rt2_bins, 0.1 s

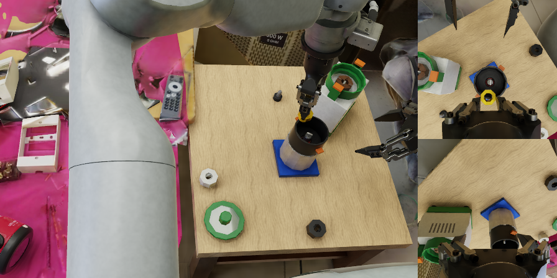R 430 -243 157, 37 44 -82, -76 64 1, 92. L 483 -125 164, -7 -15 -99, -87 49 -1, 26. Camera 3 205 869, 50 -16 -85, -9 -99 14

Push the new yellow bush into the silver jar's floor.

0 128 128 128 128 128 128 11 127 127 127 128 129 125 255
